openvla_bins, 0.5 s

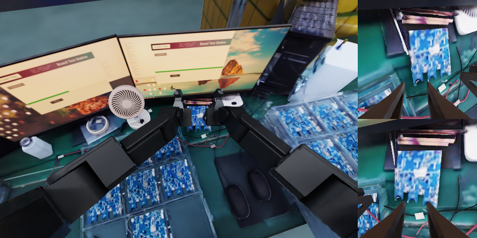R 125 -4 684, -31 5 95, 95 2 31, 32. L 24 -1 683, 30 6 95, 95 -1 -30, 32. Base. Camera 677, 0 -51 -86

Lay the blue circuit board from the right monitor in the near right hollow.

128 128 128 128 128 128 82 128 128 128 128 128 128 82 135 124 122
